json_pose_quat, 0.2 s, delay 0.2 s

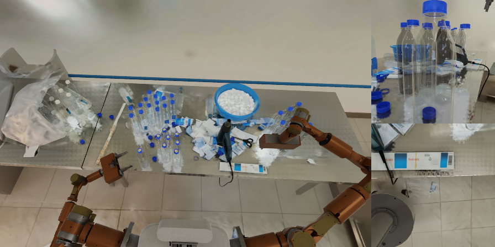R 431 -422 349, 23 -6 -97, -4 -100 6, 84. L 421 349 143, 43 -87 22, -90 -44 0, 84. Camera -82 0 1304, 56 1 -83, 4 -100 1
{"right": {"position": [0.431, -0.422, 0.349], "rotation": [0.030, 0.993, -0.014, 0.114], "gripper": 0.084}, "left": {"position": [0.421, 0.349, 0.143], "rotation": [0.413, 0.532, -0.327, 0.663], "gripper": 0.084}}

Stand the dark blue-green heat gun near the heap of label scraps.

{"right": {"position": [0.512, -0.368, 0.273], "rotation": [0.023, 0.969, 0.034, 0.245]}}
